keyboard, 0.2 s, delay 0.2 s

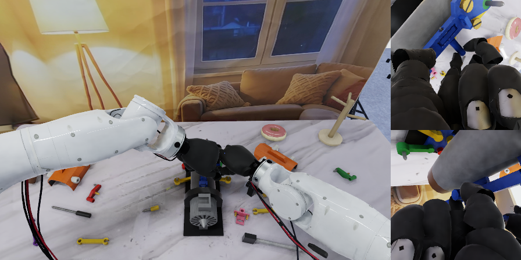R 53 559 421, -67 73 13, 1 18 -98, 9, tips -49 -119 188, -38 -135 193, -50 -116 104, -25 -109 113, -14 -106 108. L 16 522 382, 3 97 23, 100 -4 0, 27, tips -20 119 208, -8 144 207, -23 116 122, -2 109 119, 11 106 111. Camera 703, -1 70 71, 100 2 0

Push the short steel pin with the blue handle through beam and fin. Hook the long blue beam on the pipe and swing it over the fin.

R> a2 s1 x9 L> z3
